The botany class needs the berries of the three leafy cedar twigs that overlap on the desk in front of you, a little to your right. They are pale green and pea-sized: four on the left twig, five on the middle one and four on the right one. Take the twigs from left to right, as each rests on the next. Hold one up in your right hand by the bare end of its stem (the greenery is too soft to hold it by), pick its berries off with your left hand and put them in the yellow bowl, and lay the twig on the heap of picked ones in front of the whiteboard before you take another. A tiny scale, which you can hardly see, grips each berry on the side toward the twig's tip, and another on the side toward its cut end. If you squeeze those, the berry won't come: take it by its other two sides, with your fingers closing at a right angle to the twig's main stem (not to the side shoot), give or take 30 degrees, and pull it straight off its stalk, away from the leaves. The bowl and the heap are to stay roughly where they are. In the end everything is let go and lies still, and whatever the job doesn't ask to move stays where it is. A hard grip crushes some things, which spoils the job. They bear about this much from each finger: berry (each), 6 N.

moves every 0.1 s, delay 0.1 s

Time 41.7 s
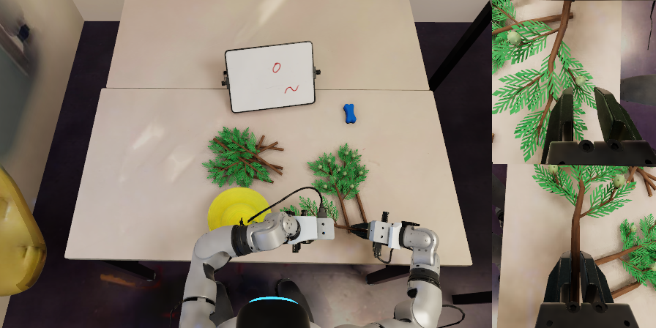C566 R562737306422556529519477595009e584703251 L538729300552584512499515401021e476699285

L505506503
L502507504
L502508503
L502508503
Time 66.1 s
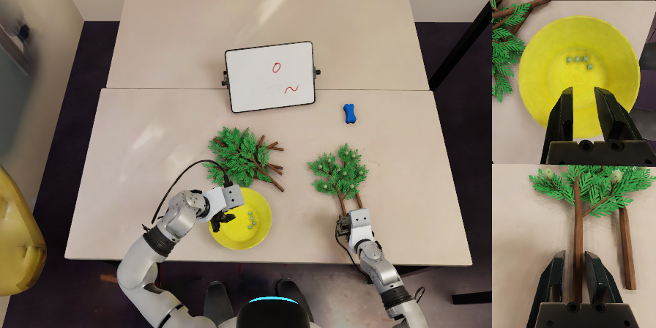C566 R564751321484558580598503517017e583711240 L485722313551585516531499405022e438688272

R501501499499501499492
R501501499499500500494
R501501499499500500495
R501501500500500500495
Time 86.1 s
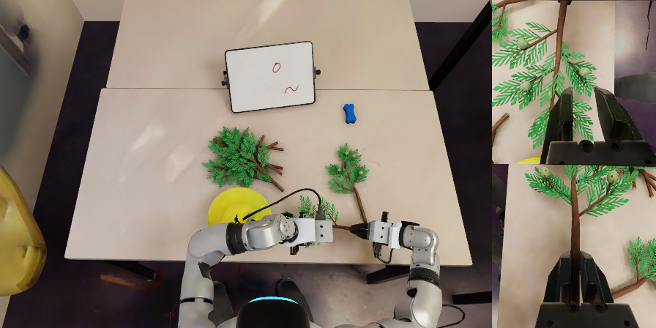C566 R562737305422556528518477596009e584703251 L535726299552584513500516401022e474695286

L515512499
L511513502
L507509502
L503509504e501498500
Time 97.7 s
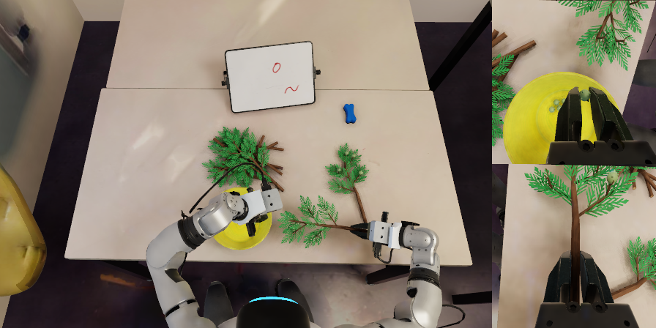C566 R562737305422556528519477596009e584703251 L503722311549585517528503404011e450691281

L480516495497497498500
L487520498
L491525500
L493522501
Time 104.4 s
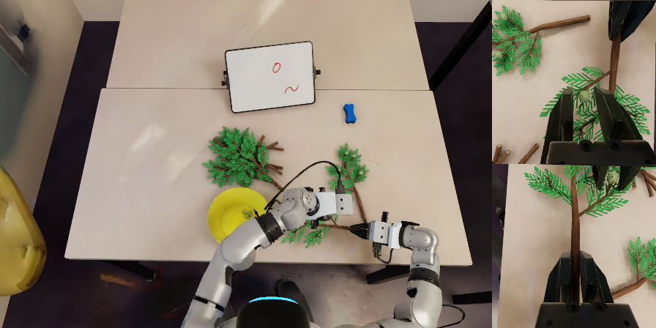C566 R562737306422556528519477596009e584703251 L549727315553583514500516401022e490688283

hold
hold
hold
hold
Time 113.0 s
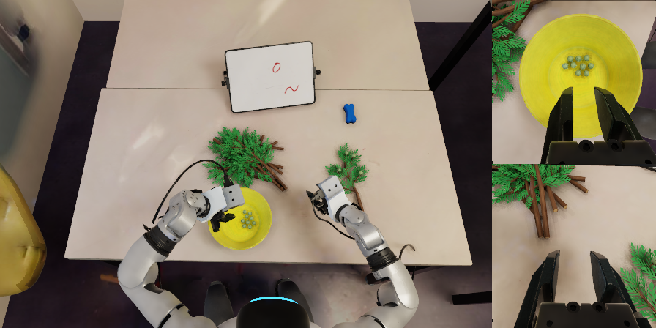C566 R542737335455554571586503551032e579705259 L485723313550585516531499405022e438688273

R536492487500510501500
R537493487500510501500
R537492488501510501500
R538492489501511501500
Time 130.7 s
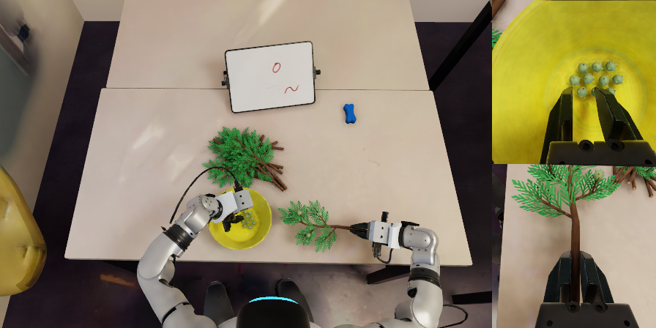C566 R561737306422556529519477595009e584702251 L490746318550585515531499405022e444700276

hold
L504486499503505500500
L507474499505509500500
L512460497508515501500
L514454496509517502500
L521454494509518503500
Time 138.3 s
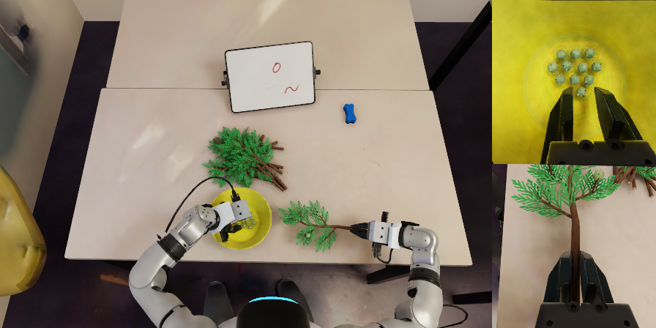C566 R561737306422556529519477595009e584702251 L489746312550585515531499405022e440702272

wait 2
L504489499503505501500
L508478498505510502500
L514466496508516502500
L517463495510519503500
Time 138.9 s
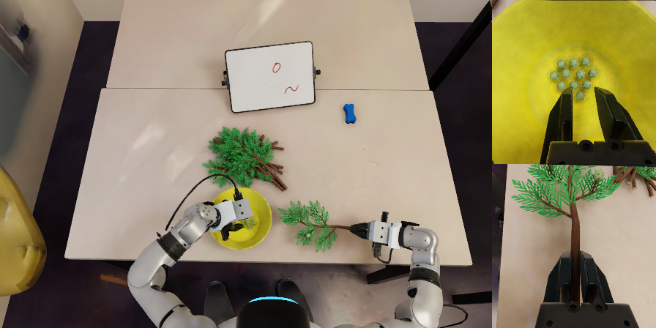C566 R561737306422556529519477595009e584702251 L491738312552584515521505402022e441699273

L529465491510518503500
L542468488509517503500
L544483486504510503500
L540495487501504502500
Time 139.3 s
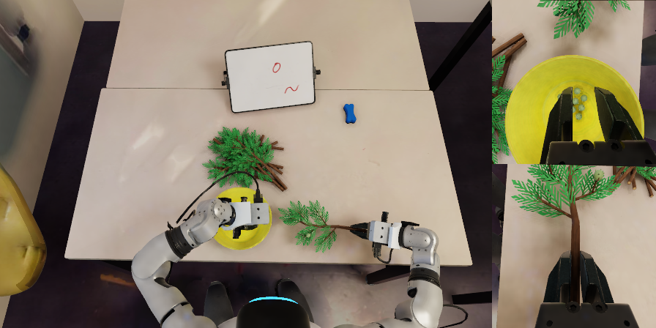C566 R561737306422556529519477595009e584702251 L505726308554583514500517401022e446694278

L537502488
L525500493
L525499494
L529499494
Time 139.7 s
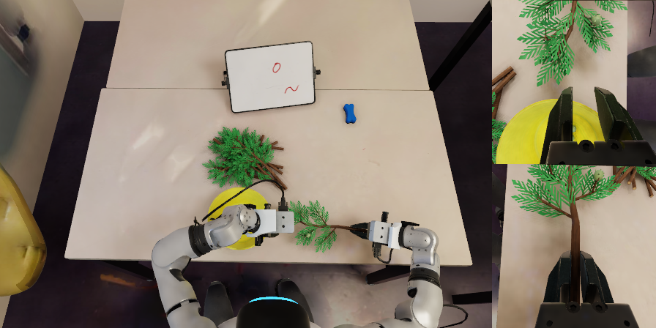C566 R561737306422556529519477595009e584702251 L515727304553584513500516401022e456695283

L538499491
L524500497
L520504498
L520507500
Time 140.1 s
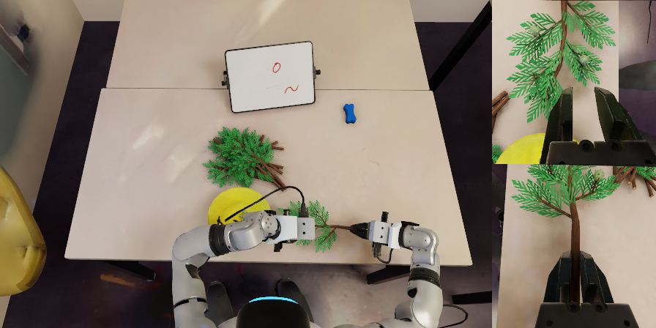C566 R561737306422556529519477595009e584702251 L526727301553584513499516401022e466697285

L522508498
L517508501
L511506502
L506508503
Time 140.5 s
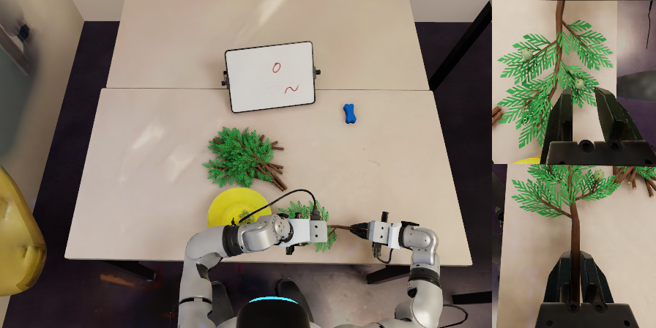C566 R561737306422556529519477595009e584702251 L534729299553584512499515401022e471699285

L503509504
L503510504e500498500
L502510503e500498500
L502510500
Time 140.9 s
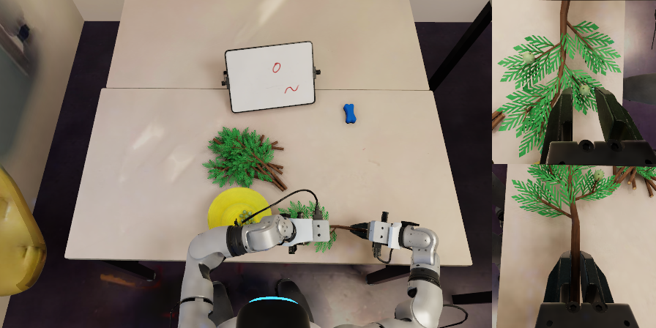C566 R561737306422556529519477595009e584702251 L534732301552584514500516401022e472699285

L503509501
L502508501
L502506500
L501503500
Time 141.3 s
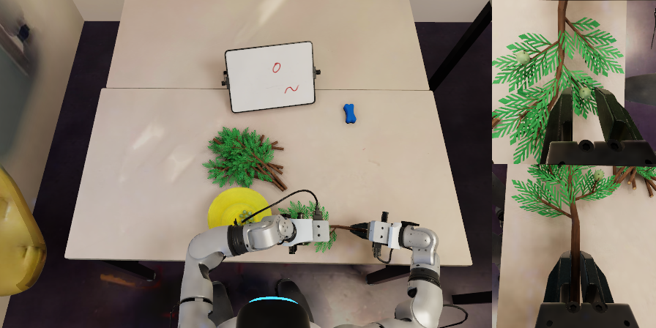C566 R561737306422556529519477595009e584702251 L535734301553584513500516401022e472699285

L501502500
L501502500
L500502500
hold
hold
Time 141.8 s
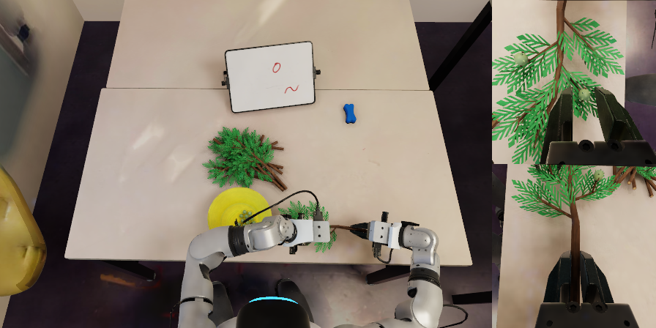C566 R561737306422556529519477595009e584702251 L535734301553584514500516401022e472699285

hold
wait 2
L501501500500500500487
L501501500500500500487
L501501500500500500493
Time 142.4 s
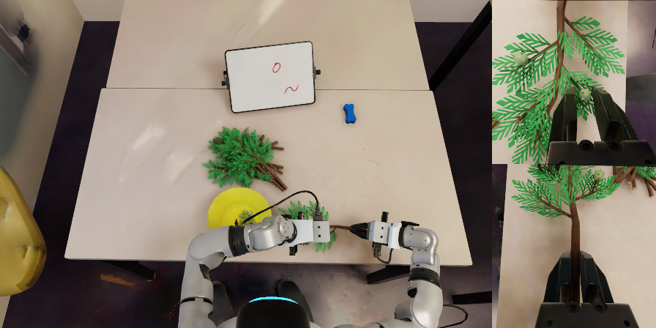C566 R561737306422556529519477595009e584702251 L535735301552584514499516401011e472700285

hold
L497487498
L493474495499499500500
L480475499497496499500
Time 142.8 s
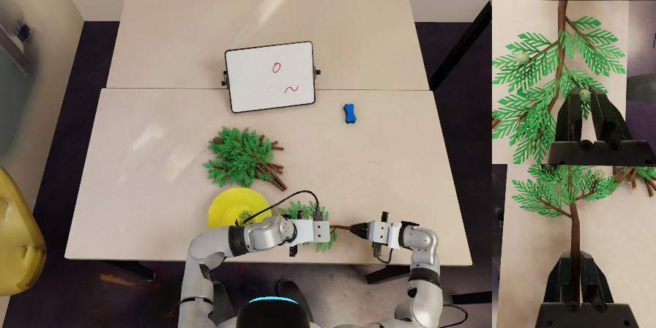C566 R561737306422556529519477595009e584702251 L534731301552584515500517401011e471699285

L470485504496494499500
L463492509495492499500
L476495503496496498500
L476496504496496498500e476492495
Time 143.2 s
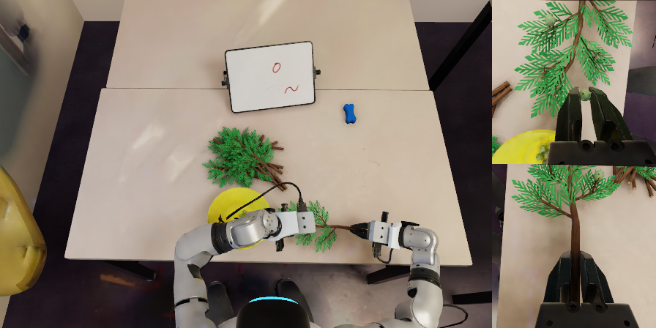C566 R561737306422556529519477595009e584702251 L523728305550585517511513401011e463696285

L472497506495495498500e473490493
L464498510495493498500
L477497505496496498500
L476498505496496498500
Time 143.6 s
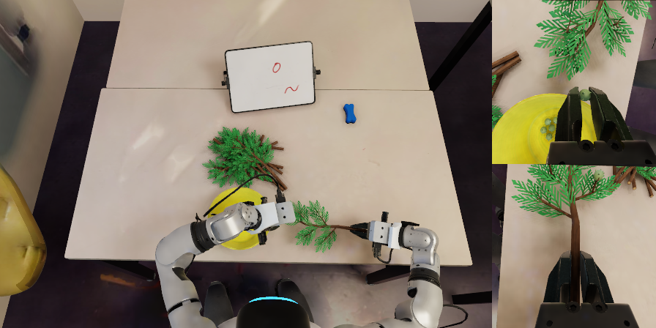C566 R561737306422556529519477595009e584702251 L511727309550585517519509402011e453694282

L471499507495495498500
L463500512495493498500
L475500509496495499500
L477507508497496499500
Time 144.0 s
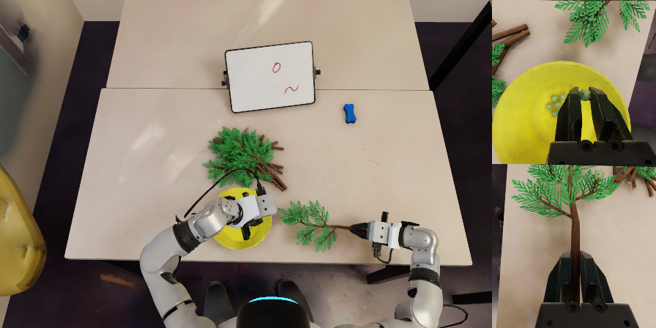C566 R561737306422556529519477595009e584702251 L501728312550585516526503403011e447693279

L473515508497496499500
L471517510498495499500
L480519507
L486520505
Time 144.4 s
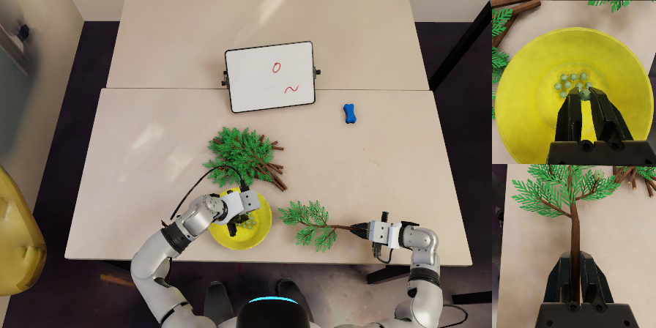C566 R561737306422556529519477595009e584702251 L493734314550585515530499405011e443694276

L489520504
L491515504
L492512503
L493509503
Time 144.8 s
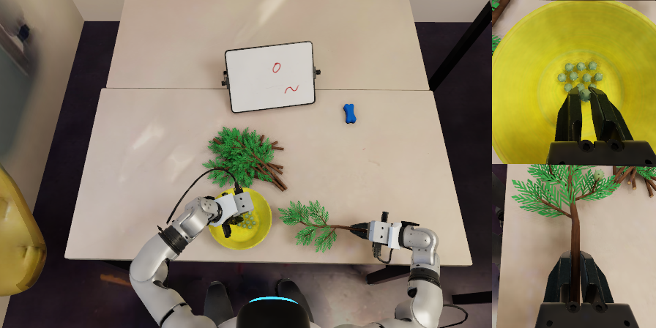C566 R561737306422556529519477595009e584702251 L490741315550585515530499405011e441697275

L494508502
L495507502
L496507502
L496507502
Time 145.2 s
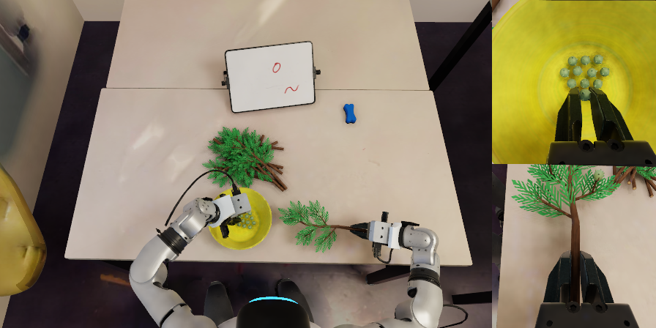C566 R561737306422556529519477595009e584702251 L488744315550585515530500405011e441698274

L496507501
L497504501
hold
hold
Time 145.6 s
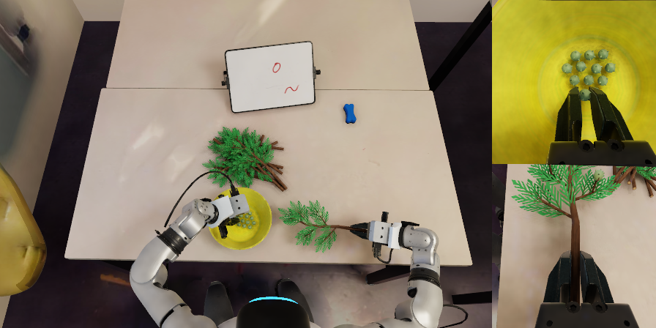C566 R561737306422556529519477595009e584702251 L488746315550585516530500405011e441699274

hold
hold
L500499500500499499512
L500499500500499499512
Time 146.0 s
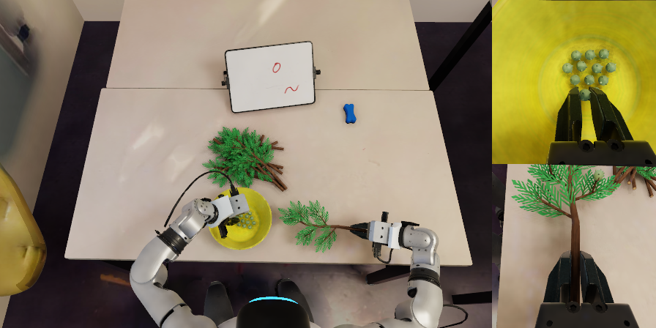C566 R561737306422556529519477595009e584702251 L487746315550585515530499405015e441699273

L500499500500499500507
hold
hold
hold
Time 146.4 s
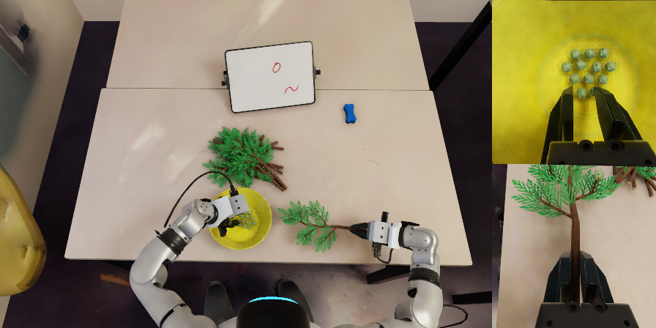C566 R561737306422556529519477595009e584702251 L487746315550585515531499405021e441699273

L504486500503505500500
L507474499505510501500
L512460498508515502500
L515455496509518503500
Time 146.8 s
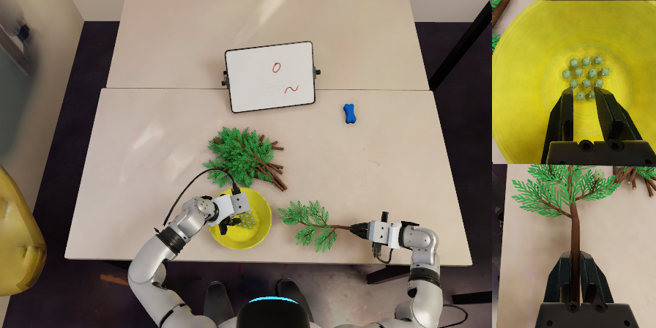C566 R561737306422556529519477595009e584702251 L489739316552584516524503403021e441696274

L525457496509518503500
L535462496508517503500
L540478497505510503500
L538492498502504502500
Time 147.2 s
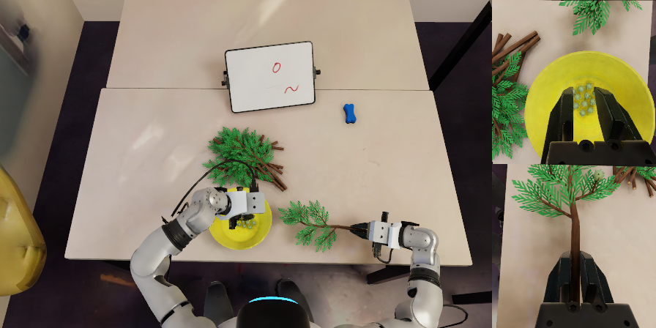C566 R561737306422556529519477595009e584702251 L502722314554583513500516401021e446689279

L537500500
L523500502
L523500503
L529501504
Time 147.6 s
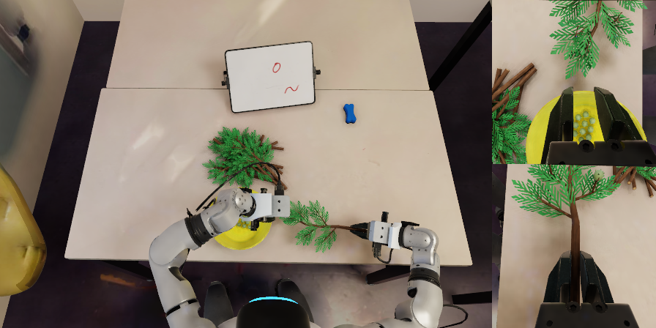C566 R561737306422556529519477595009e584702251 L513722313553584513499516401021e456689284

L539501502
L523501505
L522501505500497501500
L529500504
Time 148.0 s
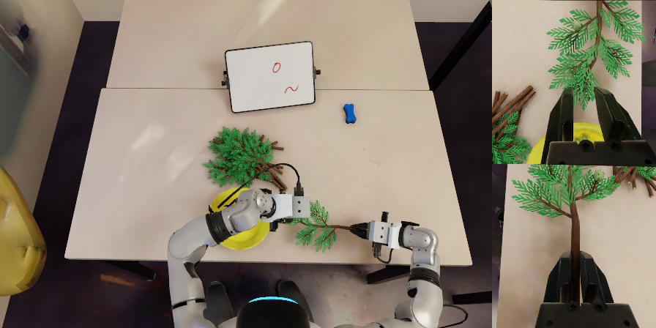C566 R561737306422556529519477595009e584702251 L524723313553584513500515401021e466689286

L538500502
L522501506501498502500
L517506509502497502500
L517509508502498501500
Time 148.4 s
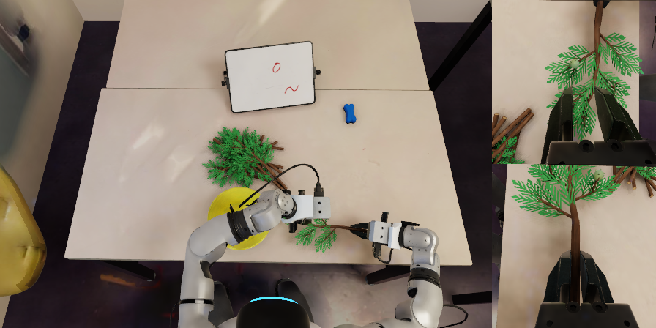C566 R561737306422556529519477595009e584702251 L535723312553584512500515401021e476688286

L519510506
L514507508
L509505508502499502500
L505507507502499502500
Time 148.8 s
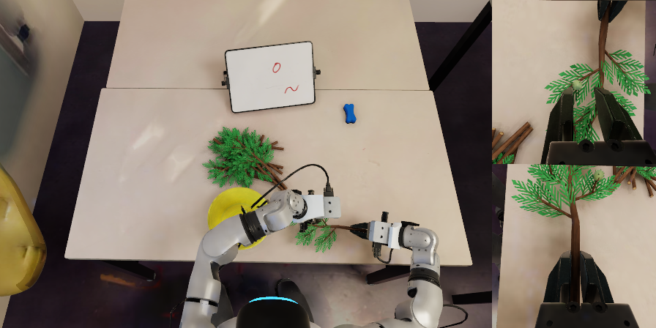C566 R561737306422556529519477595009e584702251 L542725312554583512500515401021e481689286

L502509506
L501510505
L500511504
L499511504
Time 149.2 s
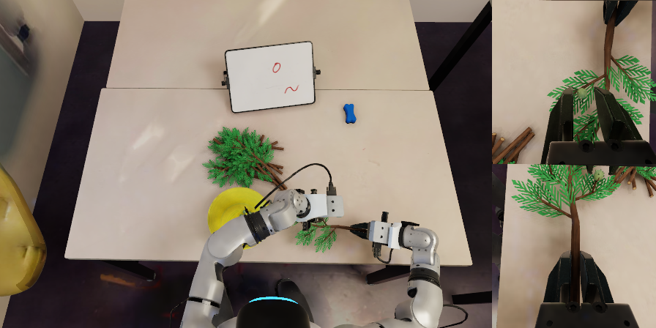C566 R561737306422556529519477595009e584702251 L544728314554583513500515401021e484690285

L500511504
L500510503
L499507502
L498505502
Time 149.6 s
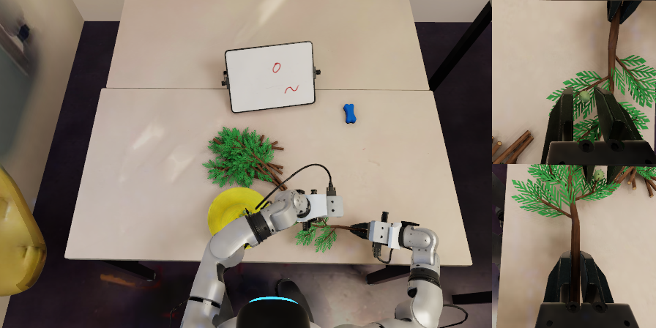C566 R561737306422556529519477595009e584702251 L544730314554583513500515401021e484691285

L498504501
L498503501
L499503501
L499502501
L499502501
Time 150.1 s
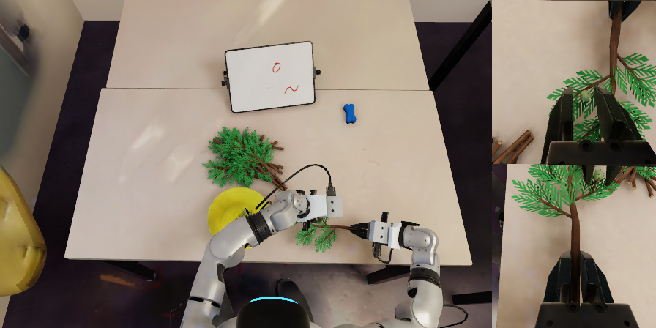C566 R561737306422556529519477595009e584702251 L544730314553584514500516401021e484691285

hold
hold
hold
L500501499500500500488
L499502499500500500488
